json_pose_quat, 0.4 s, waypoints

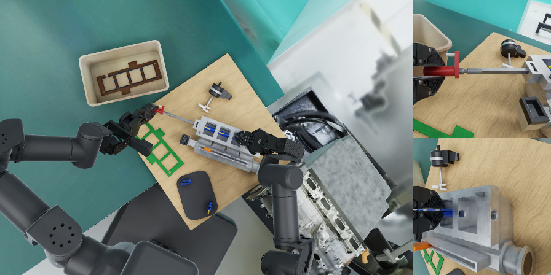R 464 -33 124, -11 57 -81, -98 -18 1, 4. L 407 288 95, 72 -20 -67, -70 -12 -71, 16. Camera 356 33 1532, 4 3 -100, 50 -87 0
{"right": {"position": [0.464, -0.033, 0.124], "rotation": [0.193, -0.731, 0.610, 0.236], "gripper": 0.004}, "left": {"position": [0.407, 0.288, 0.095], "rotation": [0.193, -0.658, 0.633, -0.359], "gripper": 0.016}}

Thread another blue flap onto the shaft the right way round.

{"right": {"rotation": [0.193, -0.732, 0.610, 0.236], "gripper": 0.000}, "left": {"position": [0.408, 0.279, 0.096], "rotation": [0.186, -0.656, 0.635, -0.363], "gripper": 0.000}}
